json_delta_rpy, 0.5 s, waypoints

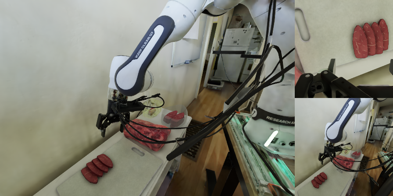R 621 218 147, 8 25 -96, 44 86 26, 88. Camera 322 562 523, 33 -85 -41, -93 -36 1

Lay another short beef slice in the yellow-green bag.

{"arm": {"position": {"x": 23.1, "y": 42.1, "z": -115.7}, "rotation": {"roll": 0.5, "pitch": -2.4, "yaw": 10.2}}}
